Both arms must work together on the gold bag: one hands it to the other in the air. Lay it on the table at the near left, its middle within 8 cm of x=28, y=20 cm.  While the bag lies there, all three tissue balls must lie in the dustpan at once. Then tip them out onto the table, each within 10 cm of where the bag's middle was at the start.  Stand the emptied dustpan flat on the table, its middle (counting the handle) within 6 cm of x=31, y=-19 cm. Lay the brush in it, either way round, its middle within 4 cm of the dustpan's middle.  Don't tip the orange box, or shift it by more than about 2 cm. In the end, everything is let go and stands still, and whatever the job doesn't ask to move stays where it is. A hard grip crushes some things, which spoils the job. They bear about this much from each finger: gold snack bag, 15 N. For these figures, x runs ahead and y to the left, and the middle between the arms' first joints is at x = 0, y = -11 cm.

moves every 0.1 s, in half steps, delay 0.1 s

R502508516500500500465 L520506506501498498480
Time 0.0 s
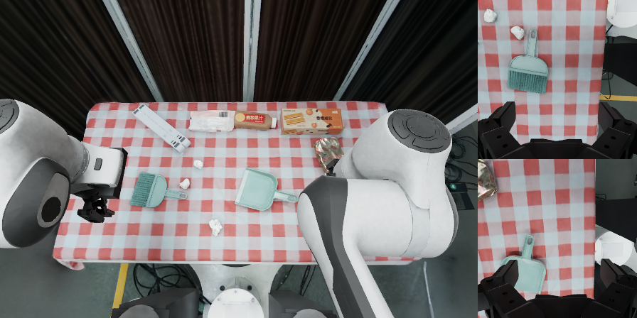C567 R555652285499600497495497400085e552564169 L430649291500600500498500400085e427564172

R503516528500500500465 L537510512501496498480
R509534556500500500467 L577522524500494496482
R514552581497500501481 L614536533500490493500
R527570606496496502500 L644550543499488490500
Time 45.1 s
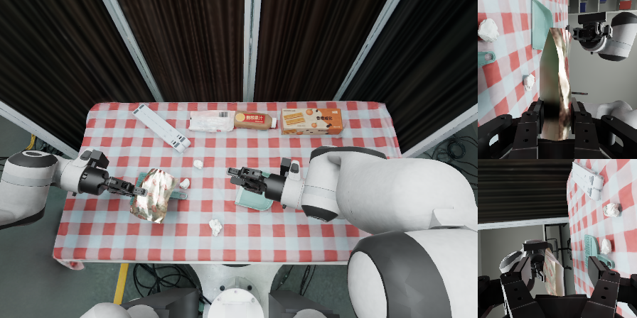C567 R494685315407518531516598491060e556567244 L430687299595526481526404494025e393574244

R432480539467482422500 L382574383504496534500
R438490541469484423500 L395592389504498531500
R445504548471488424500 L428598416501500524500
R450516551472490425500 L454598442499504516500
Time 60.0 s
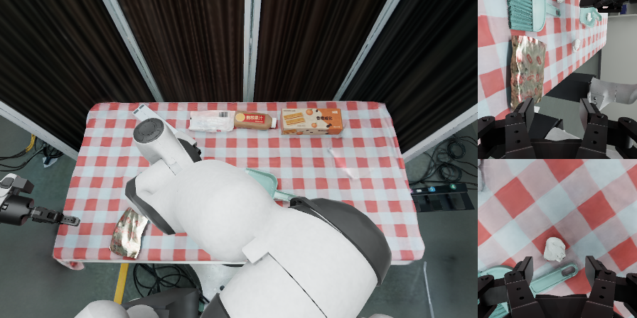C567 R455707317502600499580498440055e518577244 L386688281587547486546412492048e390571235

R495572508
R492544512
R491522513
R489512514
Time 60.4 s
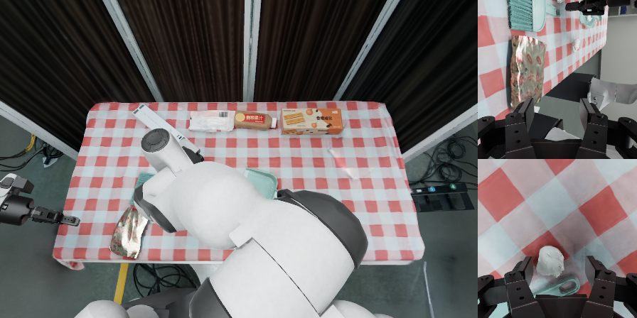C567 R456717316502600498580497440055e515581248 L386688281587547486546412492048e390571235

R489510514
R491510513
R492512512503500502465
R495514508502500501465
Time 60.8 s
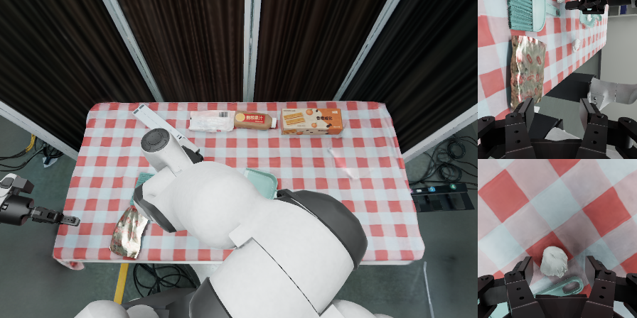C567 R455717317501600500580499440054e514582248 L386688281587547486546412492048e390571235

R497514505502498501468
R498510503500498500482
R503484502
R510464499
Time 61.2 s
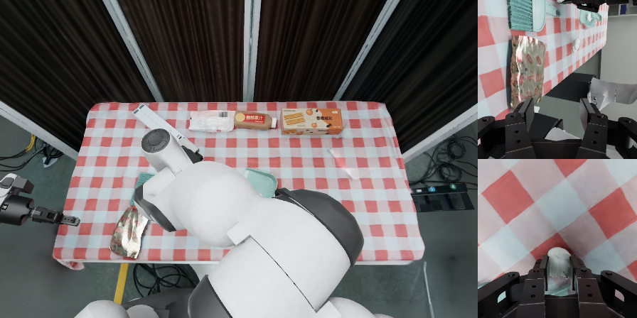C567 R454718318500600501580500440021e514582249 L386688281587547486546412492048e390571235

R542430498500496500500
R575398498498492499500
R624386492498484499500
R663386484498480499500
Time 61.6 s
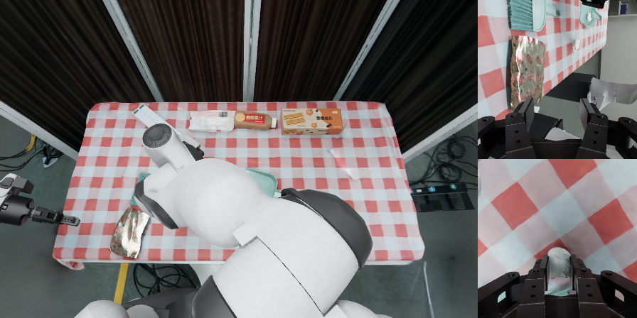C567 R457713321500600501581501441021e517580248 L386688281587547486546412492048e390571235

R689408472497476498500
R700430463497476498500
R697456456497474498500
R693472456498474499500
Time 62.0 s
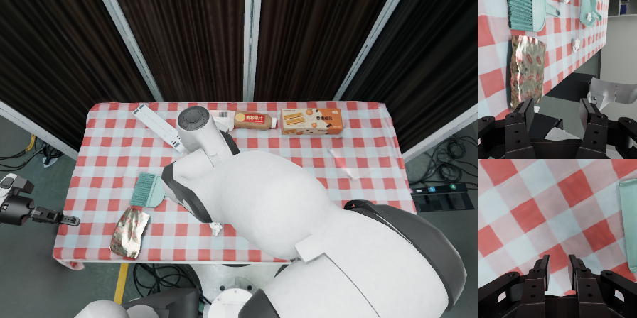C567 R482702324500600501587500451021e530570242 L386688281587547486546412492048e390571235

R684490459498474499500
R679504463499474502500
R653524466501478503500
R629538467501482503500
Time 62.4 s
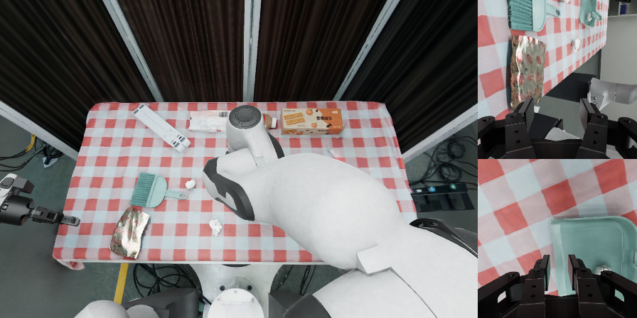C567 R510703323501600500593499462021e539566238 L386688281587547486546412492048e390571235

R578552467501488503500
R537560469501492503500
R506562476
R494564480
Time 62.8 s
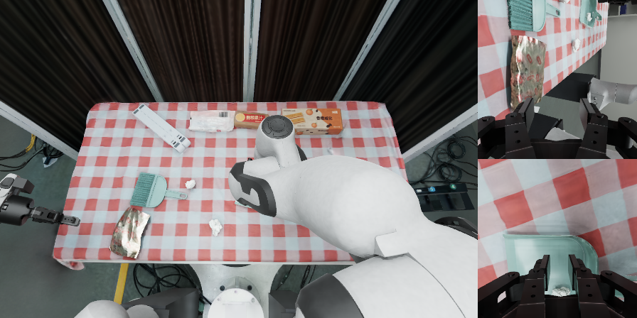C567 R524710321501600501595500467021e542566241 L386688281587547486546412492048e390571235

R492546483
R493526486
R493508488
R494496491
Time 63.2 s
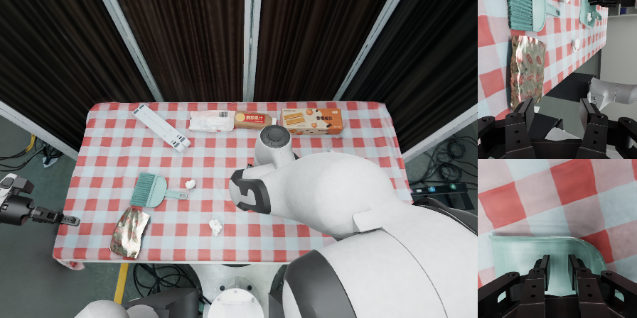C567 R524718320501600501595499468021e541569246 L386688281587547486546412492048e390571235

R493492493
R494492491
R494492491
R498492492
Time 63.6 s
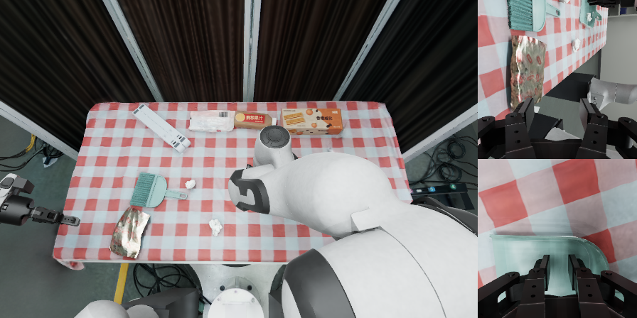C567 R523718320500600500595500468021e540569246 L386688281587547486546412492048e390571235

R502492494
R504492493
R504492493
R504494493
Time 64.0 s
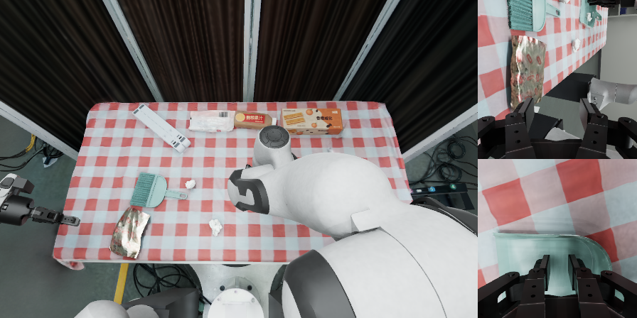C567 R523717320500600501595500469021e540569246 L386688281587547486546412492048e390571235

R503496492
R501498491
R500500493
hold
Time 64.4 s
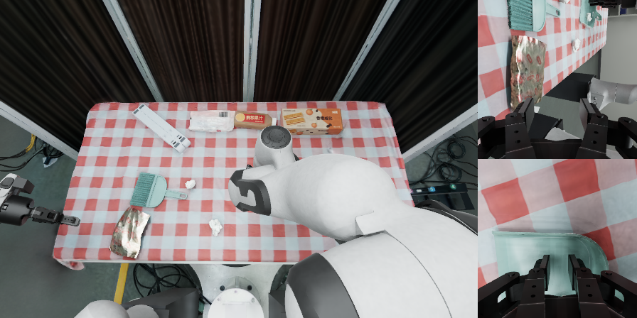C567 R523717319500600501595501469021e541568245 L386688281587547486546412492048e390571235

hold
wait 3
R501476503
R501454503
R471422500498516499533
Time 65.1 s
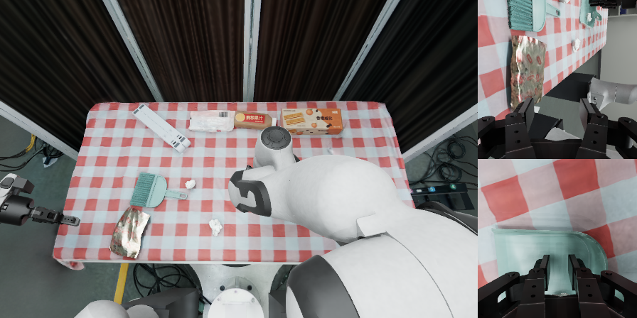C567 R523716319499600501595501469021e541568243 L386688281587547486546412492048e390571235

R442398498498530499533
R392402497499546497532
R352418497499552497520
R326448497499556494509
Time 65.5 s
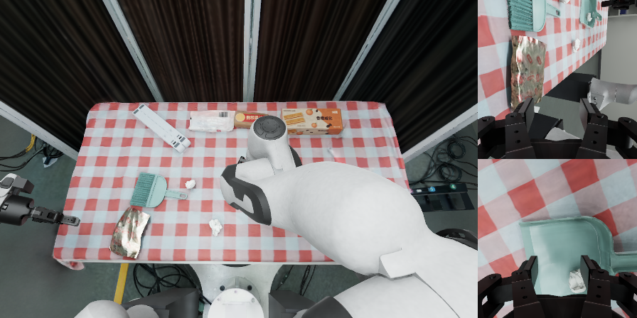C567 R514703319498600501589502454050e542564236 L386688281587547486546412492048e390571235

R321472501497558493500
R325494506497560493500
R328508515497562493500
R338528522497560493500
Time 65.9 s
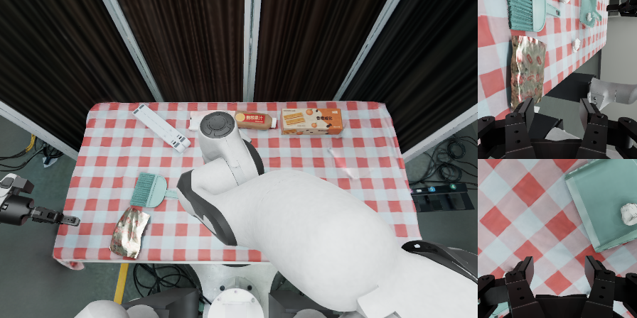C567 R486694315497600501571503430054e536564232 L386688281587547486546412492048e390571235

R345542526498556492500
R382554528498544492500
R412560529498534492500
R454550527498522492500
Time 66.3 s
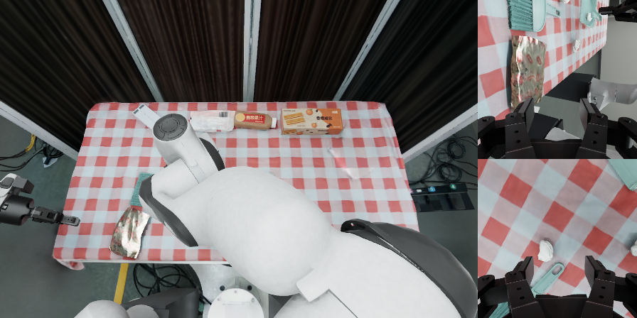C567 R464696314497600500550502413054e528568237 L386688281587547486546412492048e390571235

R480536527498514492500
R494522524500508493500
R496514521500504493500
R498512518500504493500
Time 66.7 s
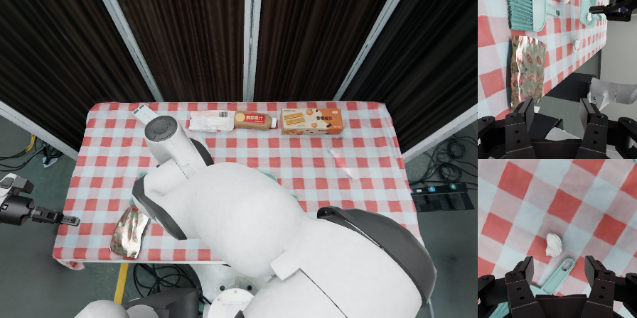C567 R460700316497600499545501411054e524571241 L386688281587547486546412492048e390571235

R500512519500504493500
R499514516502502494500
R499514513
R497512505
